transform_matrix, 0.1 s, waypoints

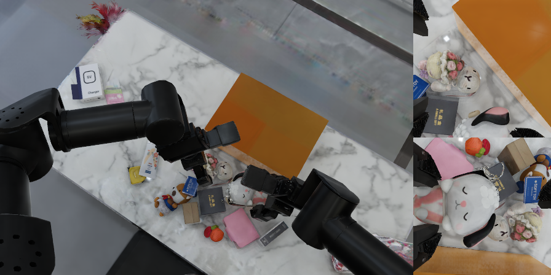R 373 9 93, -8 30 -95, 98 20 -2, 49. L 371 195 113, 16 -13 -98, -63 -78 0, 82. Camera 185 57 1122, 24 16 -96, 55 -83 0
right matrix: -0.187 0.979 -0.077 0.373 0.933 0.201 0.299 0.009 0.309 -0.016 -0.951 0.093; gripper: 0.049
left matrix: 0.761 -0.629 0.160 0.371 -0.616 -0.777 -0.128 0.195 0.205 -0.001 -0.979 0.113; gripper: 0.082

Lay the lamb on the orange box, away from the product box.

right matrix: -0.075 0.997 -0.014 0.380 0.934 0.075 0.348 0.012 0.348 0.013 -0.937 0.121; gripper: 0.042
left matrix: 0.760 -0.630 0.161 0.371 -0.617 -0.777 -0.128 0.195 0.205 -0.002 -0.979 0.113
